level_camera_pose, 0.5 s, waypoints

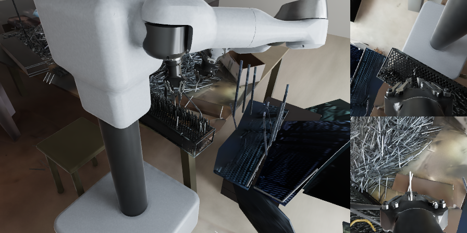R 105 637 1037, -20 89 41, 95 28 -12, 3. L 9 615 842, 8 98 -16, -98 11 19, 15. Camera 1324, 0 63 78, 100 0 0
R526659509480589541595528488003 L502654460508598484402511519015

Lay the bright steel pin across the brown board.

R525679517487595529591523466000 L503661460497600492402499521016
